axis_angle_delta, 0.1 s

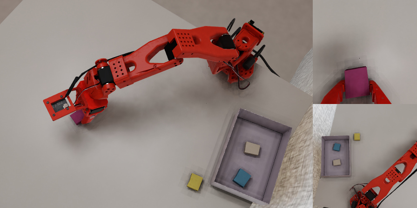R 301 -173 17, 45 -24 -86, -39 -92 5, 26. Camera 358 96 766, -23 -20 -95, -66 75 0

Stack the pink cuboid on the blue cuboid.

position: -0.3 0.3 0.7; rotation: 0.51 0.86 0.11 1.0; gripper: 1.4
